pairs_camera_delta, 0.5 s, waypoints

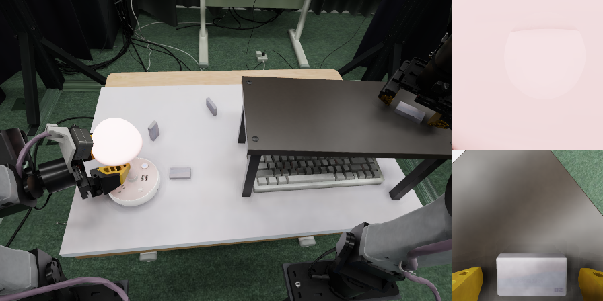R 361 -81 526, 16 37 92, 77 53 -34, 73. L -220 10 551, 81 -31 49, 54 71 -45, 60. Camera 558, 6 -60 -79

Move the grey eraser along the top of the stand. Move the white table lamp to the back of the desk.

R: position x=-1 y=+0 z=+1 rotation rx=+0.0 ry=-0.2 rz=-0.2 grip=-1 | L: position x=+7 y=+9 z=-2 rotation rx=-2.2 ry=+2.1 rz=+0.1 grip=+1
